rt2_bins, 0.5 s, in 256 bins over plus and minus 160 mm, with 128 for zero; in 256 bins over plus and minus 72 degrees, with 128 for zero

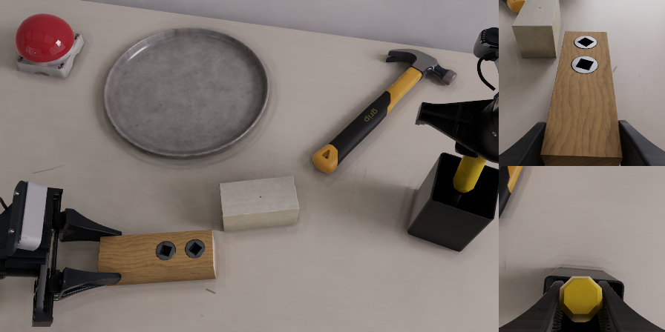R 450 -256 147, 37 -7 -93, -12 -99 2, 24. L 273 160 43, 27 -85 -46, -95 -30 1, 49. Camera 92 -52 632, 50 9 -86, 19 -98 0

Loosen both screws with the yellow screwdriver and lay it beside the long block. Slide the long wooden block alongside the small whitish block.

0 108 135 193 125 103 126 255 145 72 129 128 128 128 242
